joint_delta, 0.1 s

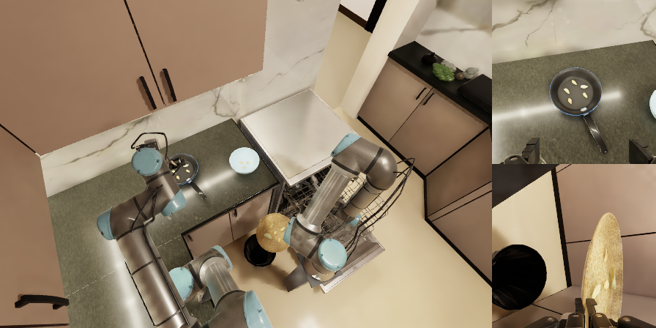R joints 33 -44 140 -142 -72 -66, 267 -272 535, -22 70 -68, -10 67 73, 5. L joints -77 -55 -111 -77 82 -167, 388 287 1133, 47 5 -88, 14 -99 2, 88. Camera -149 75 1960, 52 -10 -85, -18 -98 0

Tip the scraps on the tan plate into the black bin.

R568594508290467597495
